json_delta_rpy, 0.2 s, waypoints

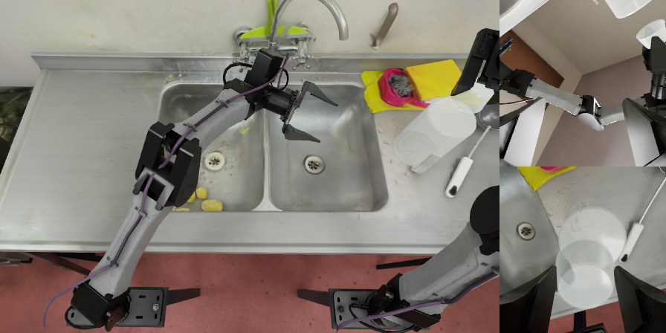R 406 -450 411, 43 -18 -88, -34 -94 2, 63. L 404 -172 302, -30 -93 -21, 67 -36 64, 86. Camera 51 -2 864, 39 0 -92, 1 -100 0

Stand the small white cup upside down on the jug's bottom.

{"right": {"position": {"x": 0.0, "y": -8.6, "z": -20.3}, "rotation": {"roll": 2.1, "pitch": 1.8, "yaw": 2.7}, "grip": 0.70}, "left": {"position": {"x": 1.8, "y": 11.2, "z": 10.1}, "rotation": {"roll": -1.1, "pitch": 0.1, "yaw": -0.6}, "grip": 1.00}}
